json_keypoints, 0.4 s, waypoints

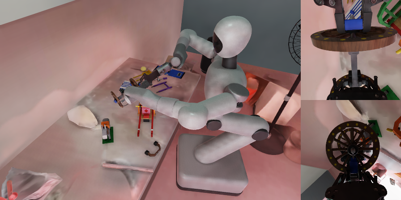R 517 26 300, 79 45 -42, -58 31 -76, 17. L 624 74 239, 41 -70 -59, -57 31 -76, 12. Camera 349 975 1016, 8 -74 -66, -99 -11 0
{"right": {"points": [422.0, -27.1, 350.2, 527.7, 20.6, 314.1, 506.2, 32.2, 285.9]}, "left": {"points": [575.0, 157.7, 309.4, 614.6, 78.9, 226.5, 632.8, 69.0, 250.8]}}

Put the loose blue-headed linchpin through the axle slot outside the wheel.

{"right": {"points": [425.9, -35.0, 344.1, 526.7, 15.0, 301.3, 515.2, 21.2, 286.2]}, "left": {"points": [575.0, 157.7, 309.6, 618.0, 77.0, 231.2, 629.4, 70.8, 246.4]}}
